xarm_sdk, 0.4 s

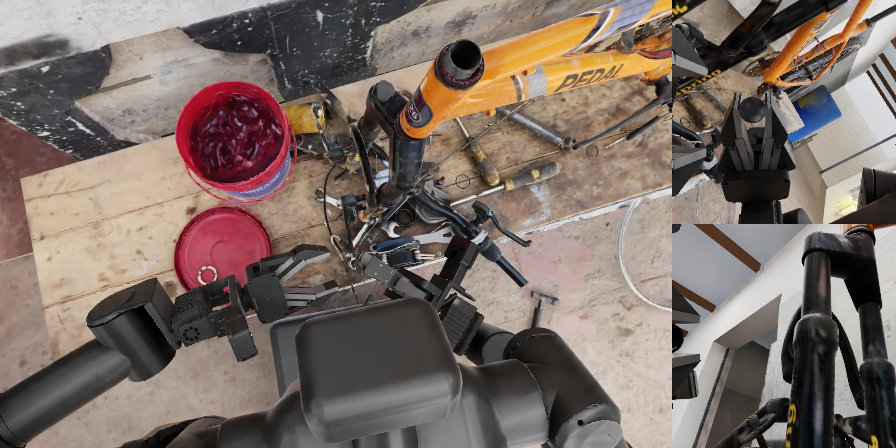R 207 -36 287, 54 63 56, 42 37 -83, 23. L 214 30 263, 15 -98 -10, -86 -8 -51, 54. Camera 165 24 969, 16 -3 -99, -19 -98 0
right.set_servo_cartesian([207.2, -36.5, 286.9, -55.9, -3.9, -42.8])
right.set_gripper_position(185)
left.set_servo_cartesian([214.1, 29.6, 263.1, -101.2, -58.6, -161.7])
left.set_gripper_position(434)

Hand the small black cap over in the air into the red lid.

right.set_servo_cartesian([207.4, -36.5, 287.1, -56.0, -3.8, -42.9])
right.set_gripper_position(0)
left.set_servo_cartesian([189.2, 16.5, 310.9, -82.6, -59.9, -179.7])
left.set_gripper_position(439)
